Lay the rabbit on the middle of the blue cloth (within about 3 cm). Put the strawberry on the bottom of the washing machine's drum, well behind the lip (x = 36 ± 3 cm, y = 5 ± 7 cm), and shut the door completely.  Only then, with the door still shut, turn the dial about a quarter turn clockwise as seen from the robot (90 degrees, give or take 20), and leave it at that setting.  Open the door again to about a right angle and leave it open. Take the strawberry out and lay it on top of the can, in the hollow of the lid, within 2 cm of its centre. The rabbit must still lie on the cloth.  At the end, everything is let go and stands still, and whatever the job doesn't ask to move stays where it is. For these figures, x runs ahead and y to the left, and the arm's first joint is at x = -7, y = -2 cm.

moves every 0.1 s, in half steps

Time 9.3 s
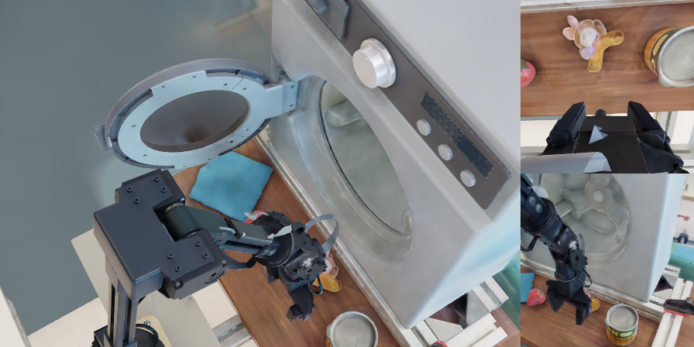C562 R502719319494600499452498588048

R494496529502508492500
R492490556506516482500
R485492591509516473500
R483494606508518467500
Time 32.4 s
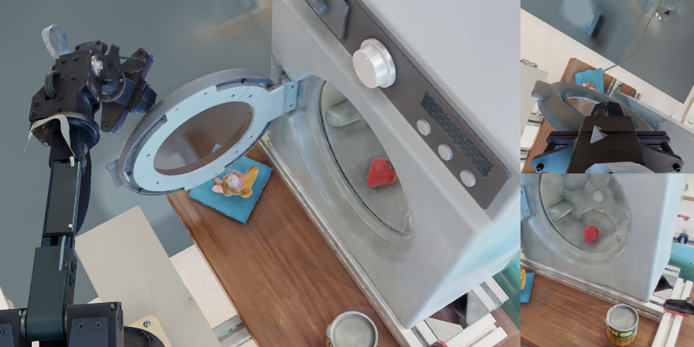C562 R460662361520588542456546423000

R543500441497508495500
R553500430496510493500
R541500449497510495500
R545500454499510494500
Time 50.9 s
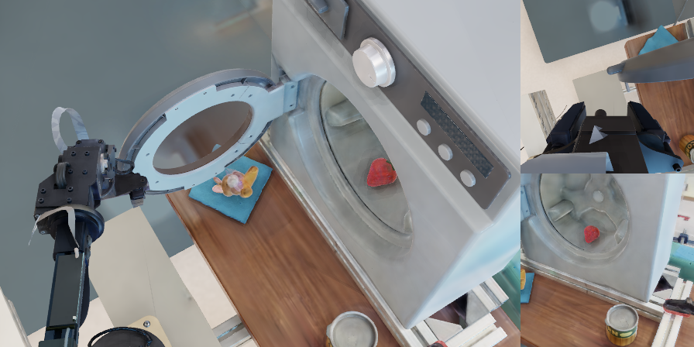C562 R451679335495597524402500478048

R591510484510554501500
R600518495513560502500
R603522503513562502500
R613530513509560499500
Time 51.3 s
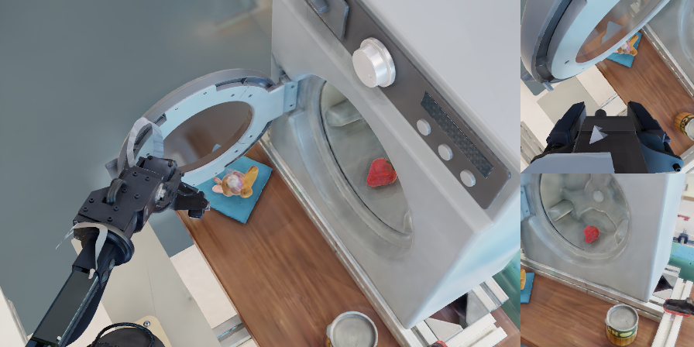C562 R470681336507594533401502515048

R620540520508558498500
R622546524506558499500
R619546526506558499500
R619544530506560499500
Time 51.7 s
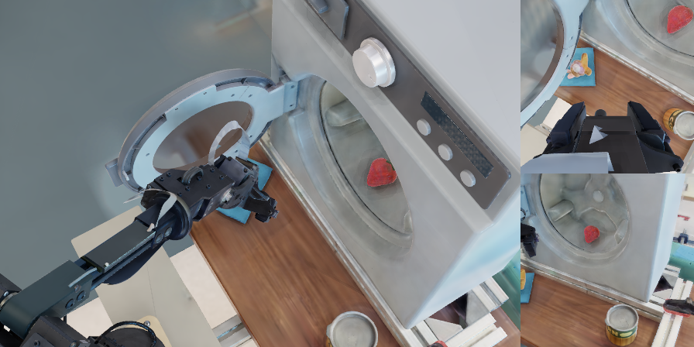C562 R492690342522592534414501551048

R619544530508556498500
R619544530505552497500
R618542531503550498500
R615536538499528503500
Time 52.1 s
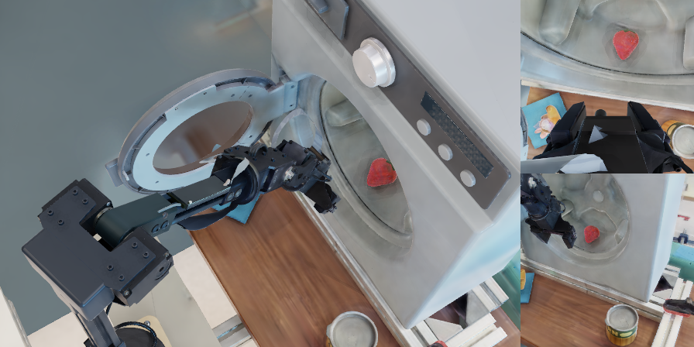C562 R515696351535589529436501577048

R613532539494508509500
R593524530495506510500
R572522517495506510500
R535514504495504508500
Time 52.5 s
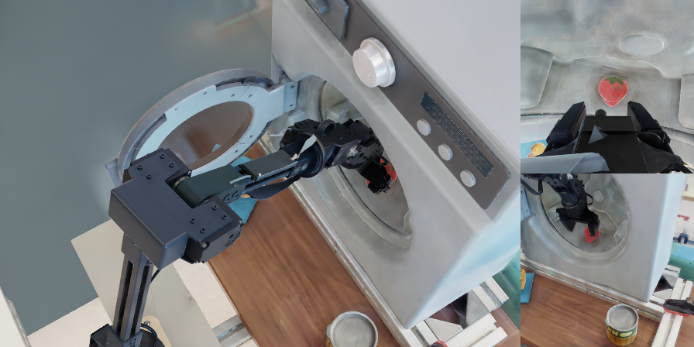C562 R531700358533591526437500578048

R514508496
R502504492
R502502492
R502504492
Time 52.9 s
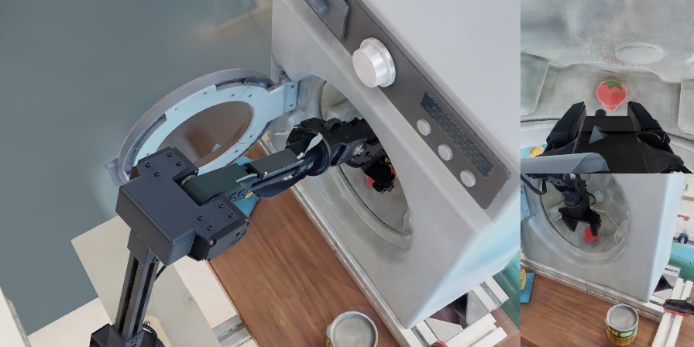C562 R532700359532591526438500578048

R502502492
R502502492
R501502494
hold
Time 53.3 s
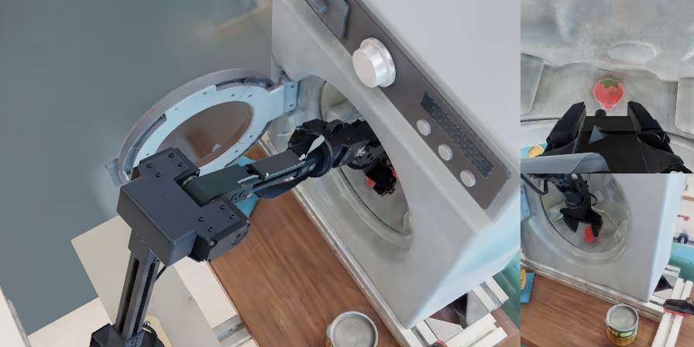C562 R533700358532592525438500579048

hold
hold
R510512508
R517520513
R520524514
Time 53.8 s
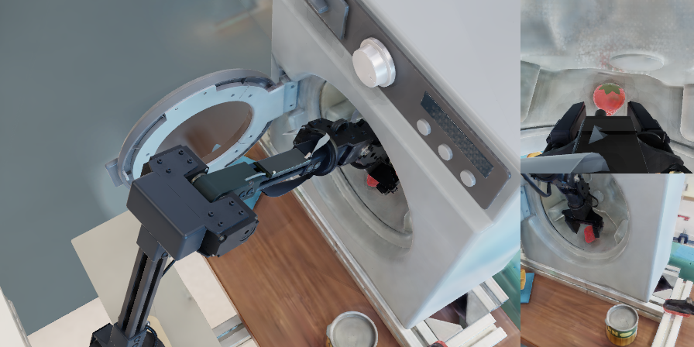C562 R534703359531592524439500579048

R518518510
R513512506
R510508505
R509508506
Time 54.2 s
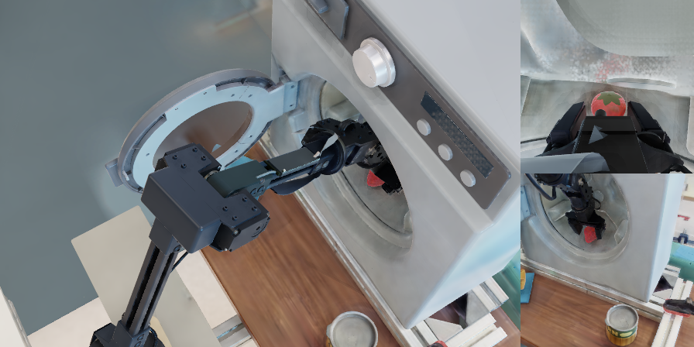C562 R536705361531592524439500579048

R510510505
R511510507
R510510508
R509508506
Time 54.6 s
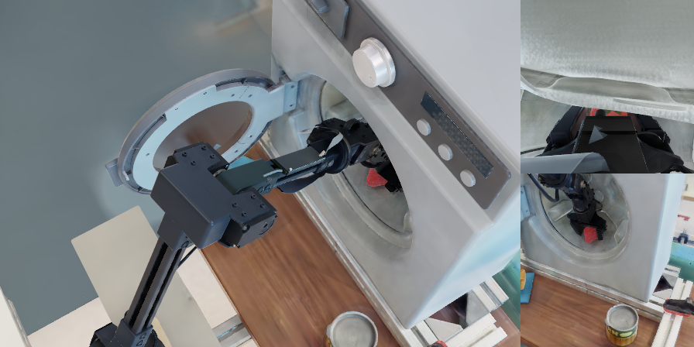C562 R538707362531592524439500579048

R505504504501500497494
R504500502501500497494
R503500501502500499488
R503500501502498499488
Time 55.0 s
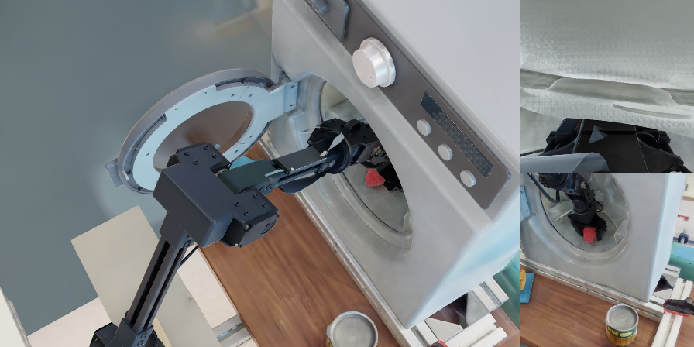C562 R538708362530592524439500579040

R503500501499500498488
R502500499499500498494
R501500502502500499494
R500500500500500500494
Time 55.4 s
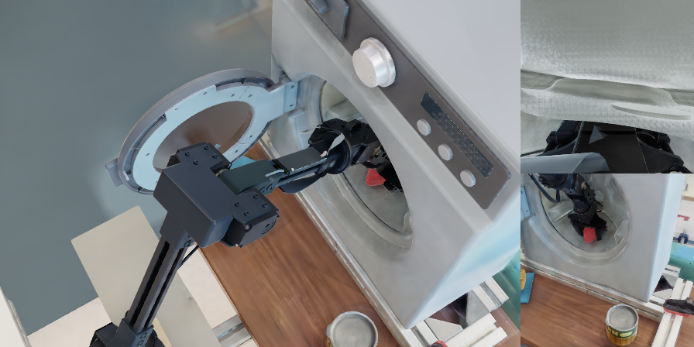C562 R538708362530592524439499579040

R502500499499500498504
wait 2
R490476492504500495500
R480454482505500490500
R465462463503500493500
R456476452
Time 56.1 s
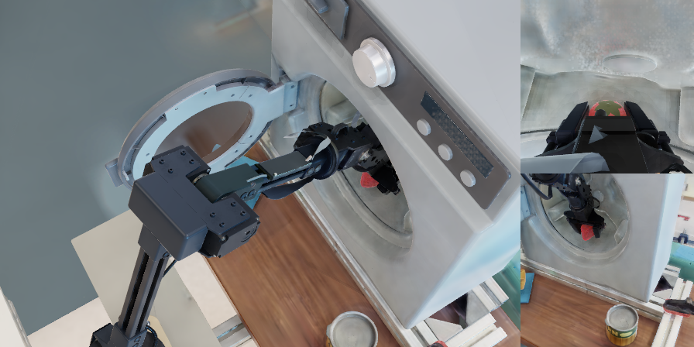C562 R534703358534590526439500579040

R462490457
R465494454499500503500
R461494449
R455498441499502503500
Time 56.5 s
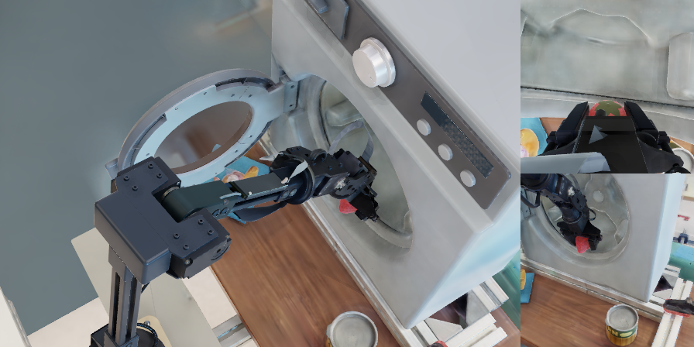C562 R526703348532591525438501579040

R468496459
R479500454499506503500
R484506439500510504500
R483510426499514506500
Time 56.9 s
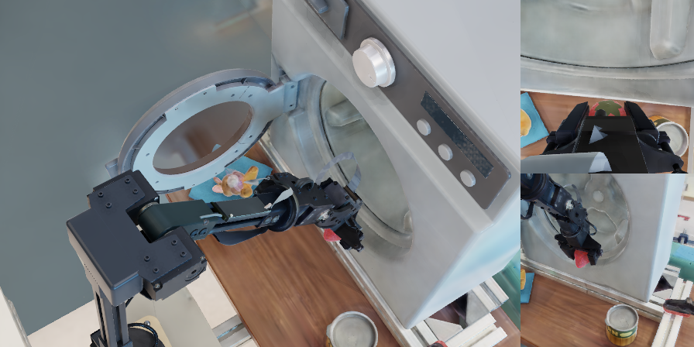C562 R521704337530593522441500581040

R497512427499522506500
R510516428500526507500
R516518427498528508500
R518520426498528508500
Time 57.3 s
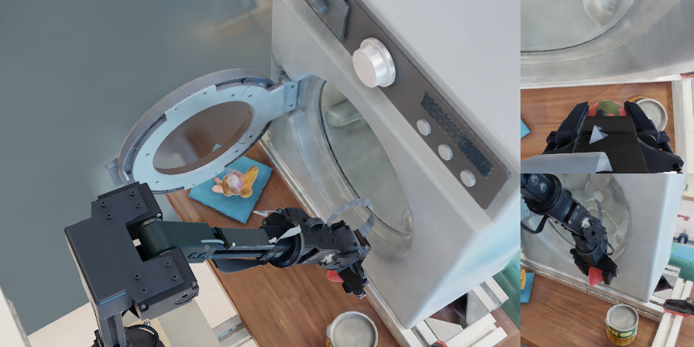C562 R523707325530594517452499588040

R518522426498528508500
R515524430497526511500
R509516457499518506500
R505522474500512504500
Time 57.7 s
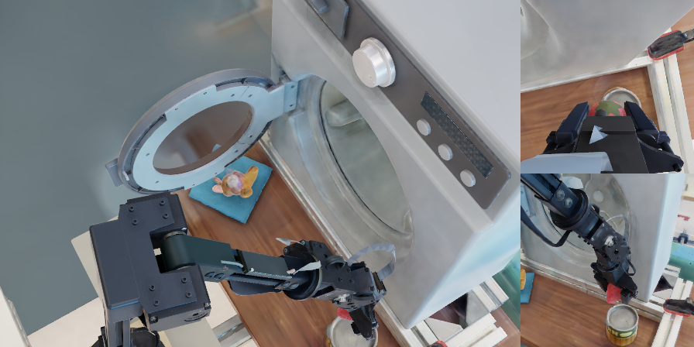C562 R526710313527596511466499594040

R505528478500508504500
R503532477499510506500
R504526479499510503500
R503520486
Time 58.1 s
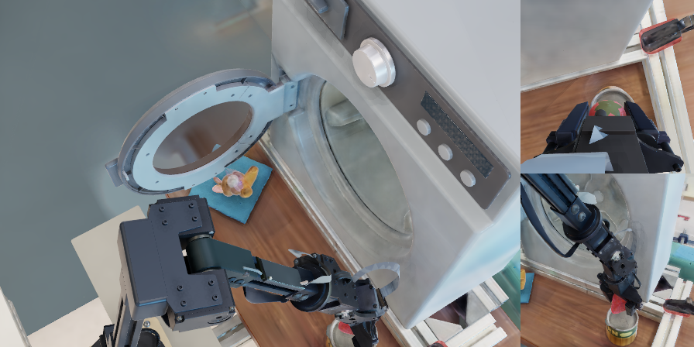C562 R527716309526596509471499596040

R501516490
R501516497
R499516498
R497516499
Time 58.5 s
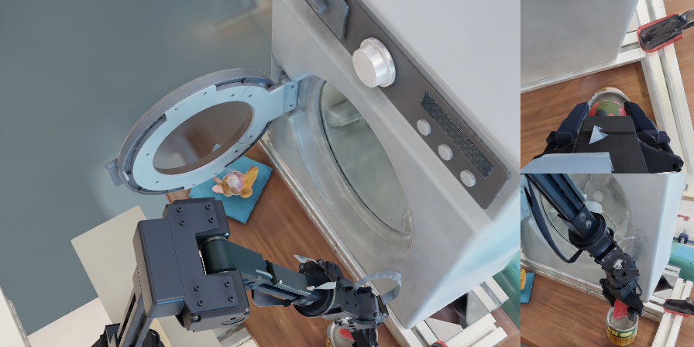C562 R527719308526596509472499596040

R497514499
R497512499
R497508499
R497504499
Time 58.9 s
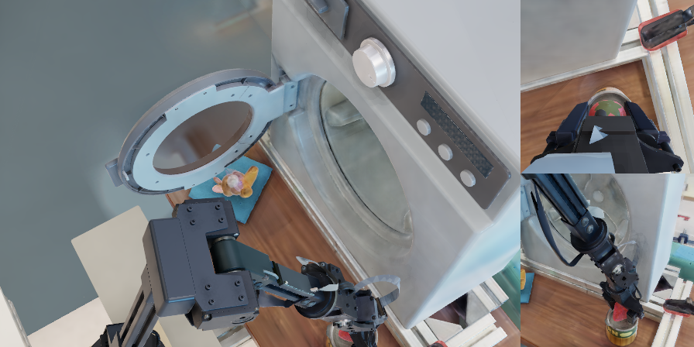C562 R527721308526596509472499596040

hold
hold
R499502498501502502514
R499500498500502500509
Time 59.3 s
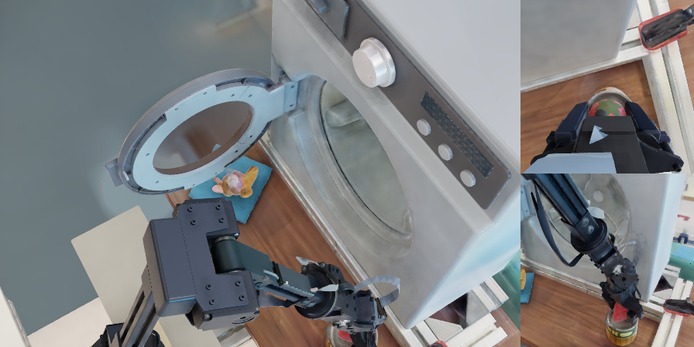C562 R527721308525596509472498596044

R499500498500502500507
hold
hold
hold
R493476497
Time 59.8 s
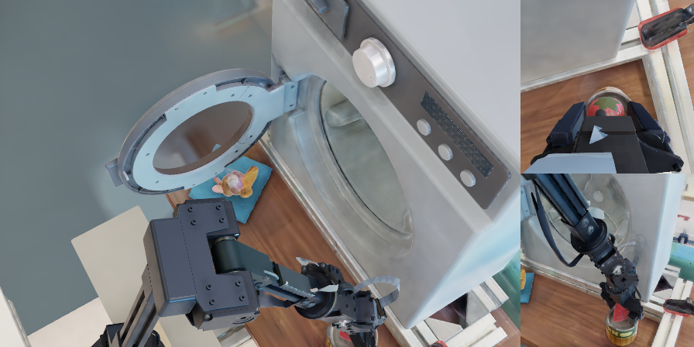C562 R527721308525596509473498596048

R486452497
R479434501
R475430506
R464426515
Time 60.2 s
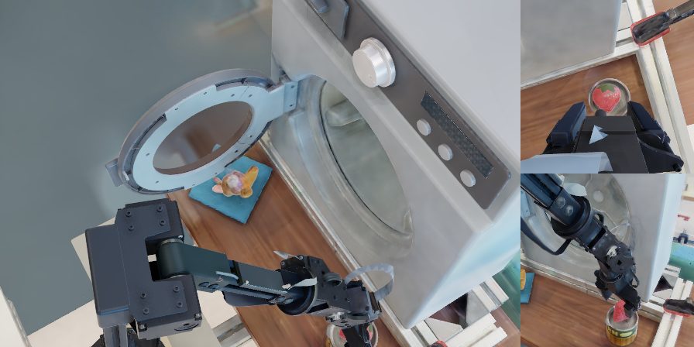C562 R524711307525596509475498597048

R455424523
R470452521499494498500
R490480511499494498500
R497498502
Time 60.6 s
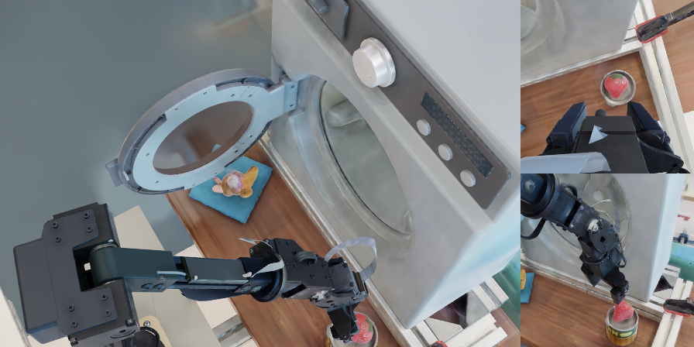C562 R519702310527596509475497597048

R497498502
R497498502
R497500502
hold
hold
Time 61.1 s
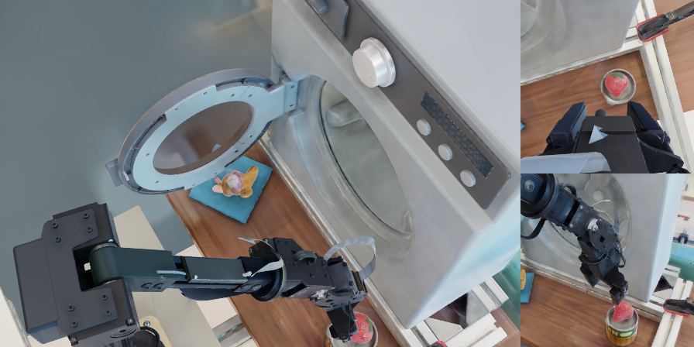C562 R518702310526596509474498597048

hold
hold
hold
hold
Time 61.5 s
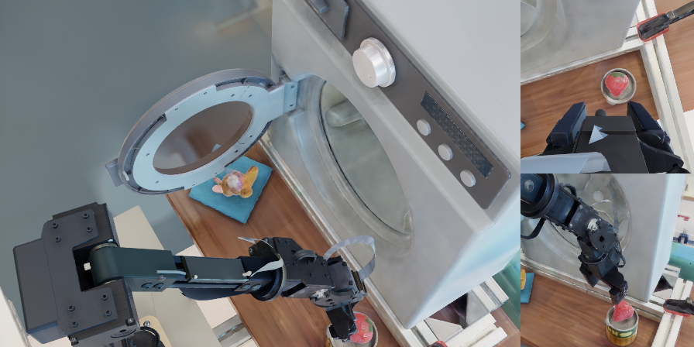C562 R518702310526596509474498597048

hold
hold
hold
hold
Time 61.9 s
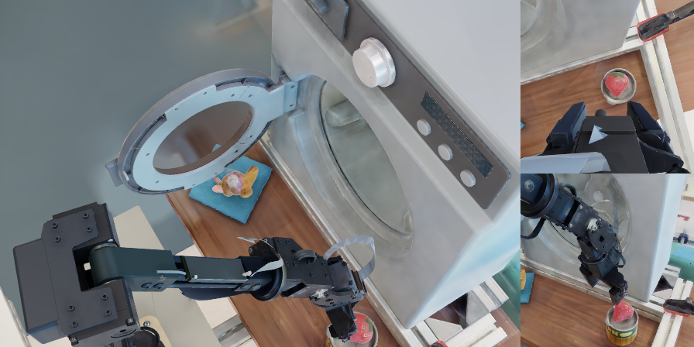C562 R518702310526596509474498597048

hold
hold
hold
hold
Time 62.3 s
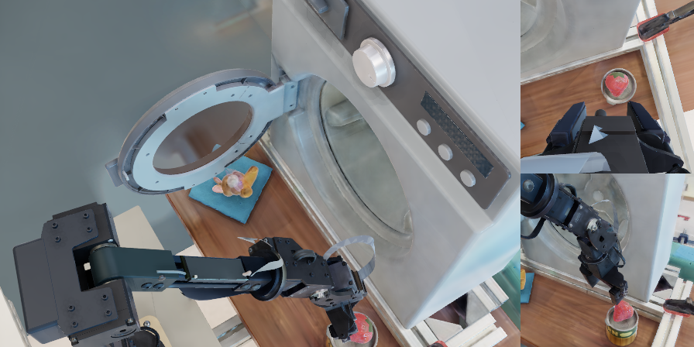C562 R518702310526596509474498597048

done
